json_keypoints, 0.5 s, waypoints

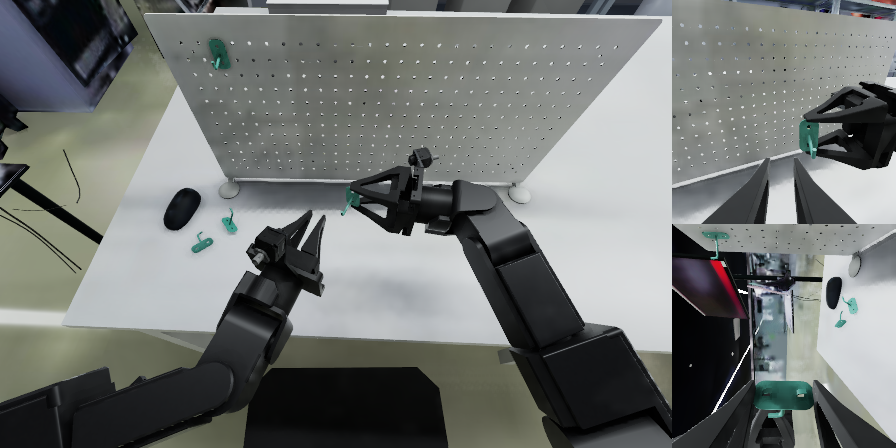R 490 -11 207, 23 97 -7, 2 -7 -100, 44. L 437 55 220, 91 -41 1, -41 -91 0, 18. Base. Camera 216 24 589, 50 0 -86, -1 -100 0
{"right": {"points": [462.4, -127.9, 215.6, 489.2, -9.0, 239.2, 490.2, -13.7, 175.4]}, "left": {"points": [327.2, 104.2, 218.9, 428.8, 37.6, 220.1, 444.5, 72.5, 220.0]}, "base": [0.0, 0.0, 0.000]}

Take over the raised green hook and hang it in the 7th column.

{"right": {"points": [466.8, -122.1, 208.8, 494.0, -5.0, 234.2, 495.3, -5.8, 181.2]}, "left": {"points": [317.9, 83.8, 201.4, 415.8, 11.6, 200.8, 433.8, 46.8, 200.7]}}
